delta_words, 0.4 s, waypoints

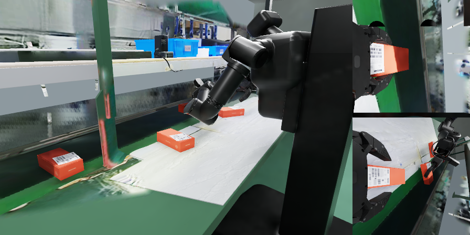R 409 332 1528, -68 68 -27, -37 1 93, 108. L 92 359 1396, -50 67 55, 74 0 68, 91. Camera 433, 0 29 96, 100 0 0

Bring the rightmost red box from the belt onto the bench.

R right 0 tipaway 0 close 1 L right 54 down 2 near 41 cw 5 close 41
